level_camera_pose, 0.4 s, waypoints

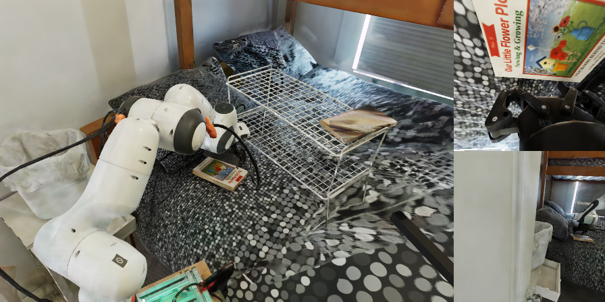R 12 910 1096, 6 96 28, -91 -6 42, 88. Camera 923, 0 61 79, 100 0 0
R503728524506596528409494542088

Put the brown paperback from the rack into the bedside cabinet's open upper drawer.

R494728512498598521402494520088
